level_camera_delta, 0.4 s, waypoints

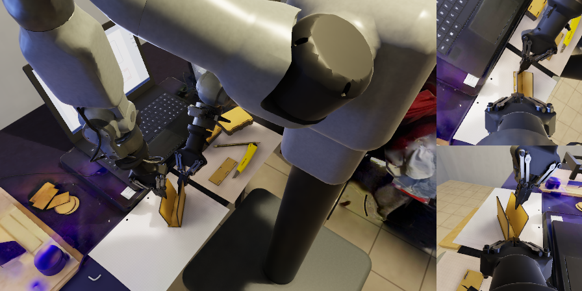R -107 752 481, -31 64 -70, -91 -1 40, 0. L -134 696 433, 26 97 -1, 96 -26 -6, 3. Camera 763, 0 75 66, 100 0 0

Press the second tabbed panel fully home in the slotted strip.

R501502501500500499500 L497502501500499500497
